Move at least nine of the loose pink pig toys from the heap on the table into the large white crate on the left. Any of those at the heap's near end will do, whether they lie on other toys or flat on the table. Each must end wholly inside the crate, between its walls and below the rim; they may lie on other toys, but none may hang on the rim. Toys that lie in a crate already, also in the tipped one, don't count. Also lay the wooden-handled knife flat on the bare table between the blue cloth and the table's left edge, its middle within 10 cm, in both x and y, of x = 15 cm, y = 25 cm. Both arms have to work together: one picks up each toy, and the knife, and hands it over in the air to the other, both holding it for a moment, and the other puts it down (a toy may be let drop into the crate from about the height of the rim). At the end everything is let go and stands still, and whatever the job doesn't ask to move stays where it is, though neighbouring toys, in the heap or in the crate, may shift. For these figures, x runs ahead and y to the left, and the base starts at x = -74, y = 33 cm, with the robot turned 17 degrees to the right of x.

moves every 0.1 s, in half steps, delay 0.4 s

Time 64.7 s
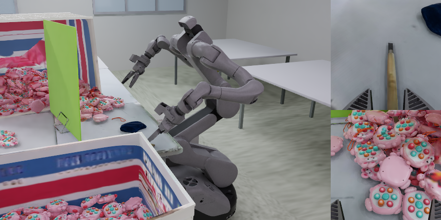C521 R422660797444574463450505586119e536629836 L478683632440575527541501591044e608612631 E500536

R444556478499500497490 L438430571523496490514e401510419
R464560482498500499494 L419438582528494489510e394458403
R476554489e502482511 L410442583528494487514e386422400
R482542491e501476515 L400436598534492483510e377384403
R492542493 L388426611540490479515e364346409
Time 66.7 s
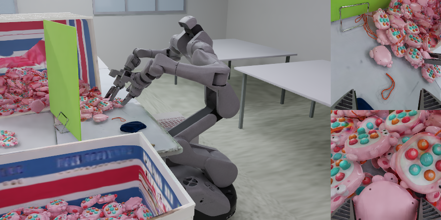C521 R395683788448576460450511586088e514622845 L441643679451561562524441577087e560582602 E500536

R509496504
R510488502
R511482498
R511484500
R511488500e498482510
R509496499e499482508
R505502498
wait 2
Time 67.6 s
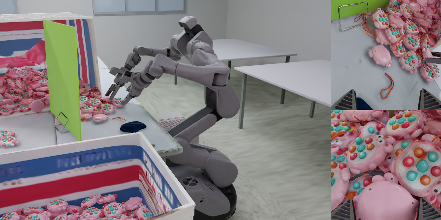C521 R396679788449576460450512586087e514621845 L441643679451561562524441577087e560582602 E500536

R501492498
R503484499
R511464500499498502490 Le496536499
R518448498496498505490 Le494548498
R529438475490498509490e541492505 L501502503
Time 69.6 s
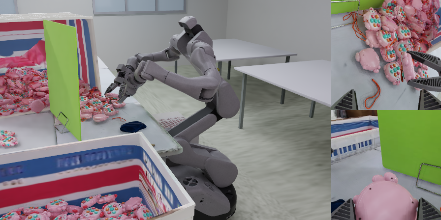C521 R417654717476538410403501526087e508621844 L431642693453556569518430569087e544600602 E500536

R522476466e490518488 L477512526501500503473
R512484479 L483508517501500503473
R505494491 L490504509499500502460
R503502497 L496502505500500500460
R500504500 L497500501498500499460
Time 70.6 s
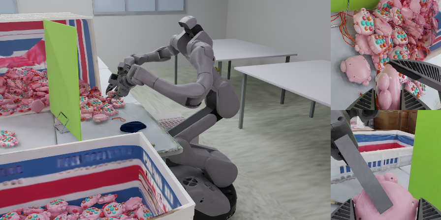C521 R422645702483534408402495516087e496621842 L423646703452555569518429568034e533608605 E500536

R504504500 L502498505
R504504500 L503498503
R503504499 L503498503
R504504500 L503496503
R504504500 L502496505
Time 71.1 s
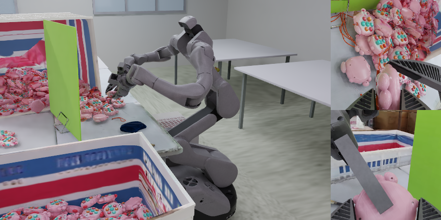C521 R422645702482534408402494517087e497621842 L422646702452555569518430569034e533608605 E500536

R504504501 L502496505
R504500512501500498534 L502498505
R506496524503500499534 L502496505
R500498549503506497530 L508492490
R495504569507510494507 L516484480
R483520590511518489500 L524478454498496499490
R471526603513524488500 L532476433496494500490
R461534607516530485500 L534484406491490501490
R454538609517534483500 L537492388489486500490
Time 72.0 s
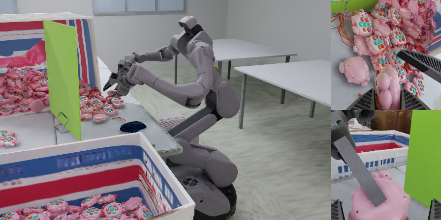C521 R421642711479536409402495520119e502621843 L423644701452554569519430568034e537606604 E500536

R447538610519536484500 L533506374487482501490
R447538610519536484500 L532522371483478500490e593474510
R447536610518536486500 L531534368481476499490e580508516
R444536613518536486500 L533542375486478497490
R440532612518536486500 L530542372486478497490
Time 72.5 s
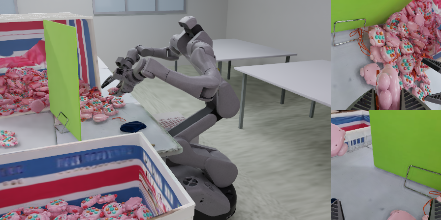C521 R408648738461551423411500546119e510621845 L429635677442555561515435574034e553596602 E500536

R439528609518536487500 L528534371485476499490
R446520595517530489500 L525526373487476501490
R456516582514524491500 L523524372487476501490
R467510558508518495500 L522518369486476503490e544516519
R479508539506512496500e489468511 L521516367485476505490e542506518
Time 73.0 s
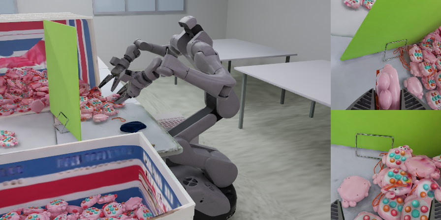C521 R395657765447567448430501572119e506618846 L434637643430561537501448585034e571597605 E500536

R491506518503506497500e499464515 L523522372486476503490
R496506509 L522518369486476503490
R501504503 L520522375486478503490e527510514
L519526377488478504490e531500514
R497498503e503480508 L521552384489480502490
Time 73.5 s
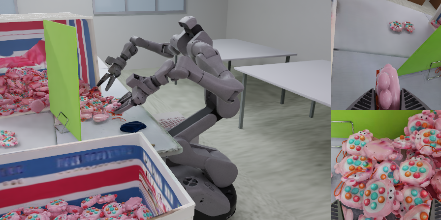C521 R388659778444573461441499581119e501614846 L439639606421560510483462591034e582604610 E500536

R497498501e505478510 L519564389488480504490
R501506503 L515566410492484503490
L513564426494486504490e517506511
L511548444495490502490e515496506
L511538461496492499490
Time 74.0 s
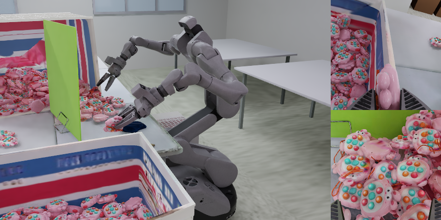C521 R388660779445573461441499581119e501611848 L443649576419557489468472591034e587608614 E500536

Re502484505 L506520479
Re502486505 L505508487
R503504497 L504504491
L504504491
L504504491
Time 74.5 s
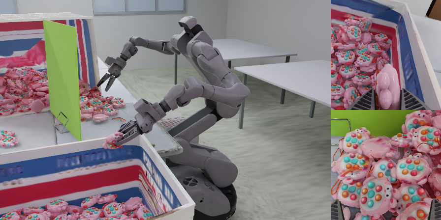C521 R387659779444573461441498581119e501610848 L444657567419556483463474589034e589610616 E500536

L504504491
L502502494
hold
hold
hold
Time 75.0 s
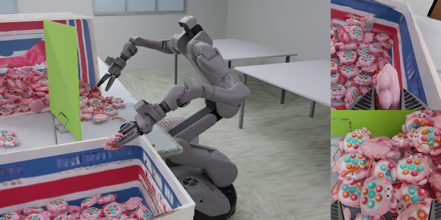C521 R388659779445573461441499581119e502609849 L445657566419556482463474589034e589611616 E500536

hold
R496508494506502507500 L501500498500500500540
R492516486511506511500 L500500500500500500540
R491536467521510519500 L500500500500500500540
R480544456530514529500 L499500502500502500524
R479544449525510529500 L498496516502504501515
R473542453519506524500 L497492529504506500507
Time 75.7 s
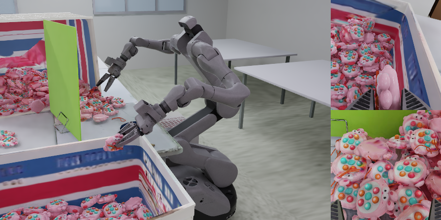C521 R386663778439572468445490583119e500609848 L445658566419556482462475589069e589611616 E500536

R470538471511504515500 L492480565510512497500
R468530483505500508500e464500488 L489472590510516495500
R470526495e480516490 L486462615512520496500
R466508493 L485460629515524495500
R476506495 L485466618513522494500e489448479
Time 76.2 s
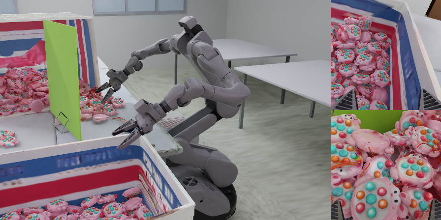C521 R382677769426565486455467583119e494608847 L444656574419557489467471590087e589609615 E500536

R484506498e498524493 L486472604510520495500e491440479
R494506500500500500460e508538490 L493488574506514496500
R500500500 L500500500500500500500 B500500500
R500500500500500500519 L500500500500500500500
R516522502500500494524 L501500509
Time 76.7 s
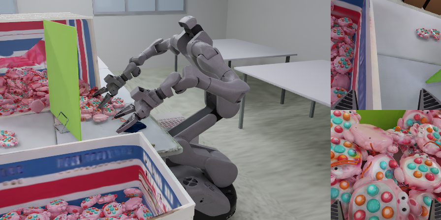C521 R378680768424563486457466583119e490608845 L441648600420560508480461590087e587604613 E500536

R512514502501500496519 L499498513
R503506503501500498460 L501500509
R504506501501500498460 L501500509
R504504501501498498460 L501500509
R502504501502498501460 L501500509
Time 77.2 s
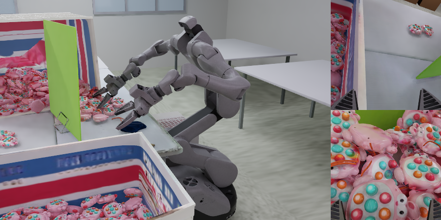C521 R378681769424564486457466584108e491610845 L441647602421560509481461590087e587600612 E500536

R501504503502500501460 L500500506
R502504501500500500460 L500500504
hold
hold
hold
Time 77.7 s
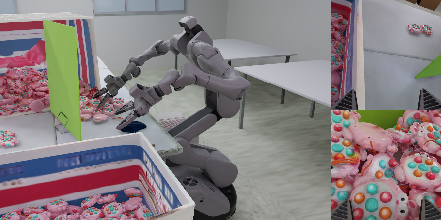C521 R378682769424564487456466583094e491610845 L441647603421560510481461590087e587600612 E500536

hold
R500490500
R502482501
R513462499499500502490 L497498514503502499500
R523446496499500504490e531546493 L496496528503506499500
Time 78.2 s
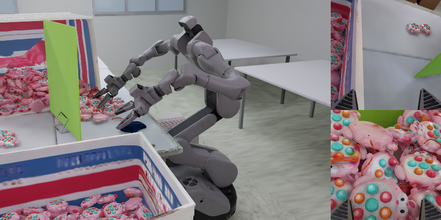C521 R378681769424564486456466583094e492611845 L441647603421561510481461590087e587600611 E500536

R537432482e518544487 L492494555505510498500
R537410465499500504490 L488488581510514497500e485462488
R541416437493488502490 L485484601512518496500e476452484
R546440424488478498490 L485486618515522495500
R550468421479468498490 L482484624515524495500
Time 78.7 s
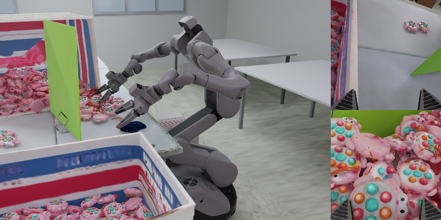C521 R383668766423562486457466584094e495615844 L440647612423561517486457589087e585596610 E500536

R545486427476464501490 L481478623513522494500
R537506465484478498490 L486482570505512498500
R535504460481476499490 L486484570507514498500e465478491
R521496467484480502490 L490490550507510498500e473496492
R530502460478474502490e564506501 L479468565506512502500
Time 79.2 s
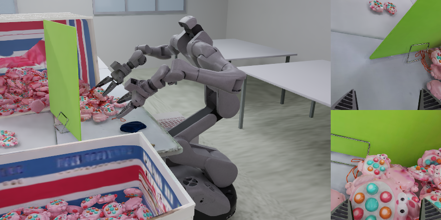C521 R392656749428558461440476576094e500619843 L437644640430561538498446584087e578588607 E500536

R536494439471462504490 L480474604511518498500
R546498430467456502490 L479474622514522497500
R541494432466456504490 L464450615512522502500
R538490433466456506490 L456436631513524505500e399596474
R532480433467458509490 L454442647513526505500e381618482
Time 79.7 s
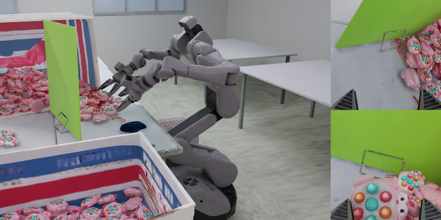C521 R401656736441547434422487561093e513624843 L437645661440561552505438578087e568584604 E500536

R528476432469458509490 L452448653514526508500e376604495
R523466434475466510490 L448466607509516510500
R517456438479476509490 L454502570505506504500
R521452446486486508490e477524476 L458516548
R518450453492496505490e492514488 L462516537
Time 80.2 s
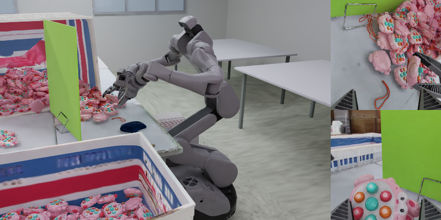C521 R416657718475522406403500526093e513628840 L431642689451556567515430570087e549594601 E500536

R518466464 L472514523501498503473
R514482475 L479510516499498502473
R506494490 L487506506499498502460
R501498496 L490500498499498502460
L491500496500498500460
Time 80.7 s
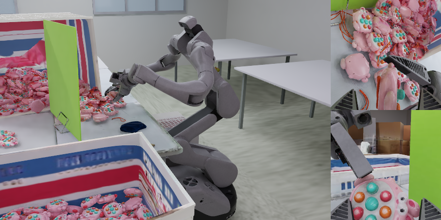C521 R421647705485511402401497515093e506634836 L424645703453554570519429568064e535605603 E500536

L491500496500498500462
L493498497500498500462
L493498495500498500462
L493498495
L493498497
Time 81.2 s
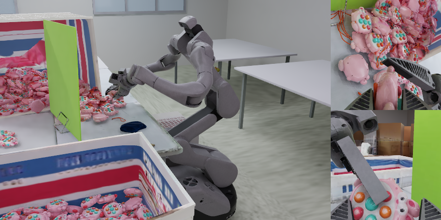C521 R422647704485512402401497515093e506634836 L423646704453554569518429568039e533606604 E500536

L493498497
L495498496
L495498496
L497500497
L497500497
L495498496
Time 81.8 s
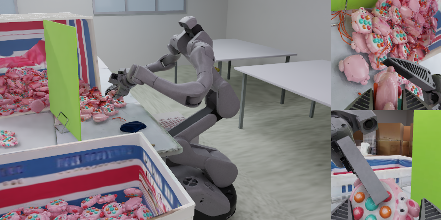C521 R422647704485512402401497515093e506633836 L423646704453555569518429568039e533606604 E500536

L497498497
R503498514501500498528 L497498497
R506498528503500499528 L496498499
R506510558508506495525 L504494484
R506516579514510492505 L515486478
R511538601525518484500 L529478458497500501490
R508548614532526478500 L536476439497498501490
R508562619538530474500 L539484410493492502490
R504566619540534475500 L539490393489488500490
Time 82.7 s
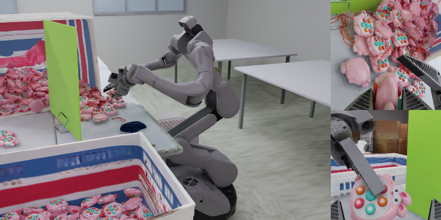C521 R420645717479519404402497521119e513627841 L423643699451554568517429569039e538602603 E500536

R504564619542534475500 L535506381485484501490
R501560620542534475500 L529518374483480500490e584468509
R500552605536530478500 L526530371483478500490e573502515
R501544592532526482500 L532544377486480497490
R500530566524518488500 L532546382487480495490
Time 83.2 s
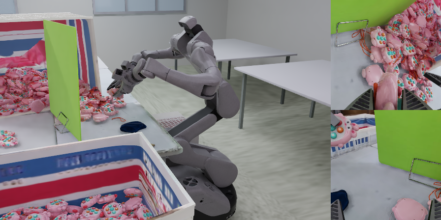C521 R418657748461554426412502548119e525615848 L428634672440556557513437576039e555593601 E500536

R501520543516510491500 L527538380486478497490e543552516
R497508520508506497500 L521530377487478499490e539554517
R495500507 L518520376488478504490
L518518376486478503490
L519516377486478503490e534512513
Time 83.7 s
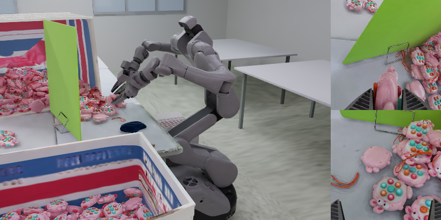C521 R419665766457573447422500563119e524611850 L432637638429561534498449586039e571594605 E500536

L516514373486478503490e532500512
L517520378487480501490
L514524379486480503490
L515530384488480504490
L514544392490482505490e524508511
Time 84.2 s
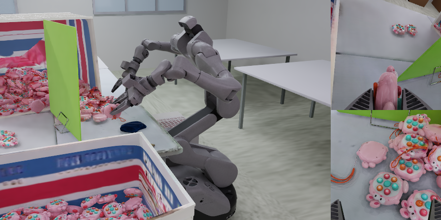C521 R418665766457573448423500563119e523611850 L434639607421561512483460590039e578602608 E500536

L512558395490482505490e524502511
L512572413491486501490
L509570431493488502490
L506550451495492502490
L505534470497496501490
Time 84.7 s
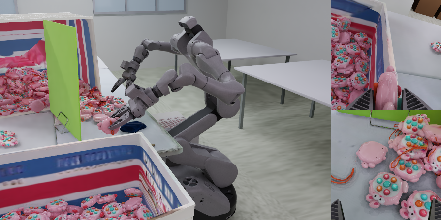C521 R418665766457573448423500564119e523611850 L437648573419557488467471590039e582606611 E500536

L503518486
L503508499
L501504503
L501504503
L501504503
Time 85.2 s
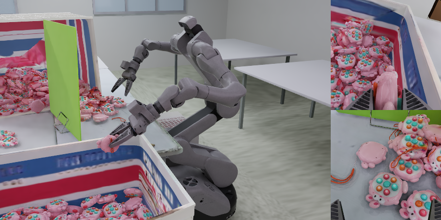C521 R418664766457573448423500564119e522611850 L438657563419555482463474589039e584608612 E500536

L501504503
L501504503
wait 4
R494508493 L500500500500500500540
R486516486 L500500500500500500540
R473534470501498498495 L500500500500500500540
R459542456503498499495 L500500500500500500520
R449548448503498499492 L498494516503502499510
R445550447503498499495 L499490532504504500500
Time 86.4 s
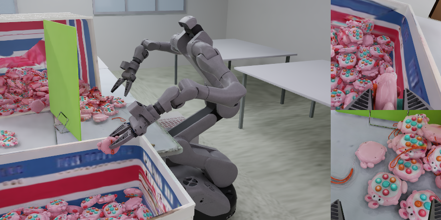C521 R417668765457574448423500564118e517611849 L438658563419556482463474589073e584608612 E500536

R451546455 L495476562507510498500
R459542463501498503500 L494472588510516495500
R471538474 L491466612513520494500
R479532481 L488458626515522495500
R486528486e486516491 L490460633515524495500
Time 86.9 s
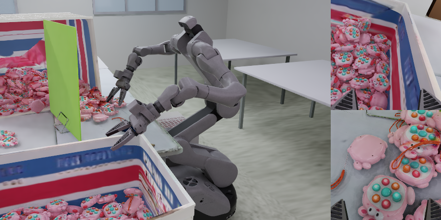C521 R407683754460577450423501563109e504611848 L438656572419557489467471590087e583607612 E500536

R486524491e491522490 L490466631515524495500e487448482
R481510493 L491476619513522494500e487444484
R487506495 L493486602511518494500
R491502496501500503460 L495490573508512497500
R494500498501500503460e505524493 L495488547504508500500
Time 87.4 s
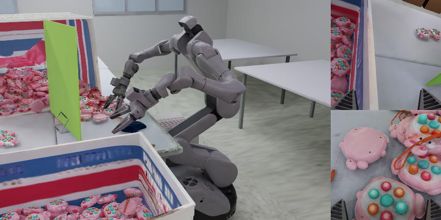C521 R404691750460577450422501563109e498611847 L436647602421560511482460590087e582602610 E500536

R499500497499500502460e507524492 L495492524
R501498498500500500460 L497494507
R503500499500498500460 L499494504
L499494504
L499494504
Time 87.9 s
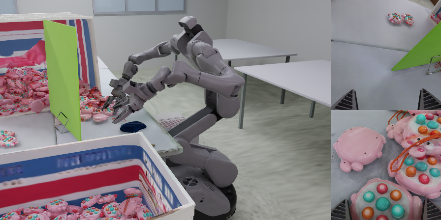C521 R402692750459576450423500564100e497614846 L435646619425562523489455588087e579596608 E500536

L499496504
L498496499
hold
hold
hold
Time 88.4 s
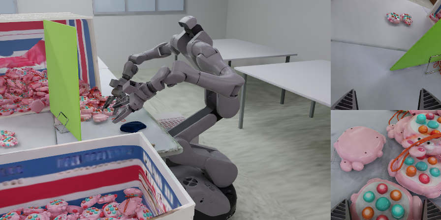C521 R403692750459577450422500563100e497615845 L435646619425562523490454588087e579595608 E500536

R502494501
R502486501
R510464502497500501490 L499498513501502498500
R519448501495500502490e532520500 L498496527503506497500
R530432490490500503490e541526499 L496496554506510496500
R529414481489502506490 L495492575510514497500
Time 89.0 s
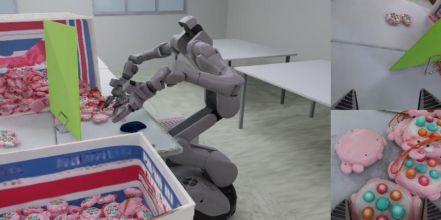C521 R402688750458575450422499563100e499616845 L435645620425562523490454588087e578594607 E500536

R534410462486498508490 L494488600510518495500e472480489
R534412451486496509490 L493484619512522496500e462472488
R529430442480490512490 L488472620511522498500
R524446438475484514490 L489474622512522496500
R519466434468476518490 L490476620512522496500e442446489
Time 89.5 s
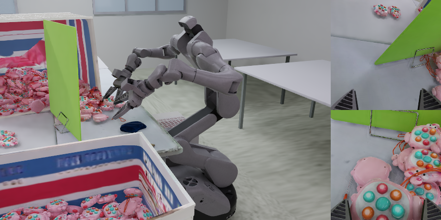C521 R407667743454567442422500562100e507620845 L434644639431562538498446584087e573588605 E500536

R519482433465470519490 L489474618511522498500e433516479
R513488439462470520490 L478452629512524502500e419576477
R508484441464470522490 L475442644514528503500e402596482
R503476443465470523490 L468450633512524507500e401584494
R498472444466472521490 L467472607510516506500
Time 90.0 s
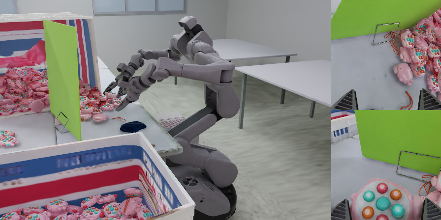C521 R414657726460542418410501544100e514626842 L434645668444561556506435576087e559584603 E500536

R499464446474480518490 L470502585506510502500
R500456449481486516490 L465516568504506501500
R514460452488492510490 L466522549
R515462461494498504490 L472522541
R514472469 L479518526499500502473
